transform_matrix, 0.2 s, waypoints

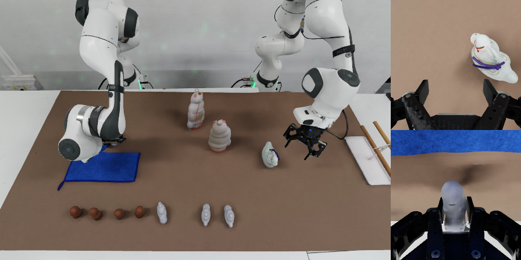R 455 -387 44, -66 6 -75, -8 -100 -1, 35. L 588 380 120, 17 -14 -98, -71 -70 -3, 81. Camera 1036 -40 875, -59 2 -80, 1 100 2
right matrix: 0.746 -0.076 -0.662 0.455 -0.049 -0.997 0.060 -0.387 -0.665 -0.012 -0.747 0.044; gripper: 0.035
left matrix: 0.683 -0.710 0.172 0.588 -0.697 -0.704 -0.138 0.380 0.219 -0.026 -0.975 0.120; gripper: 0.081

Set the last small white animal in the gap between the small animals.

right matrix: 0.741 0.027 -0.671 0.457 0.022 -1.000 -0.016 -0.387 -0.671 -0.003 -0.741 0.067; gripper: 0.000
left matrix: 0.663 -0.733 0.156 0.544 -0.721 -0.680 -0.131 0.406 0.202 -0.026 -0.979 0.130; gripper: 0.085
